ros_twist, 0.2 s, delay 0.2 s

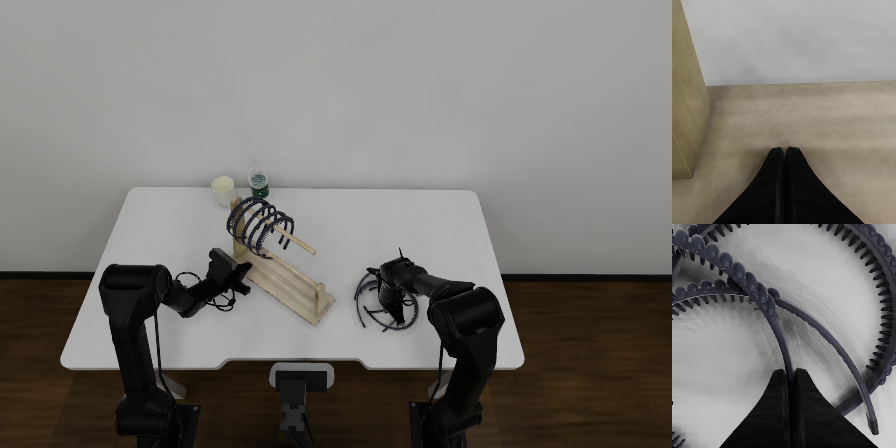R 281 -213 26, -2 -2 -100, -95 -30 2, 3. L 413 184 21, 71 -54 -45, -61 -79 0, 0. Camera -104 -50 982, 57 -2 -82, -1 -100 2

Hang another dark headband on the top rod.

right_twist: {linear: {x: 0.030, y: 0.018, z: 0.118}, angular: {x: 0.07, y: -0.50, z: 0.38}}
right_gripper: {position: 0.000}
left_twist: {linear: {x: 0.000, y: 0.000, z: 0.000}, angular: {x: -0.02, y: 0.03, z: 0.00}}
left_gripper: {position: 0.000}
